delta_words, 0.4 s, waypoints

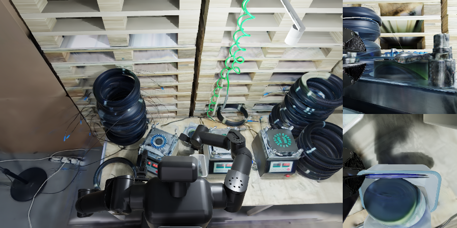R 202 1415 690, 17 90 39, 45 -43 78, 9. L -170 1252 554, 7 1 100, 0 100 -1, 18. Camera 1518, 0 82 57, 100 0 0

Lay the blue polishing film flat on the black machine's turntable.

R right 1 down 4 away 3 tipaway 0 close 1 L right 0 close 1
